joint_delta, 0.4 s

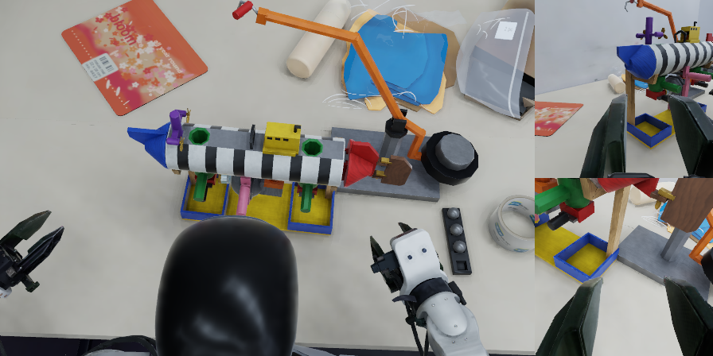R joints 26 -46 -27 -49 46 27 11, 243 -191 139, 89 33 -32, 39 -90 16, 41. L joints 8 47 40 7 -61 0 -78, 224 275 190, 69 -69 21, -70 -71 0, 28. Camera -101 -28 893, 50 1 -87, 3 -100 0

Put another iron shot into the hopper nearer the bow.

R514538512609480453526501 L500500500500500500500501
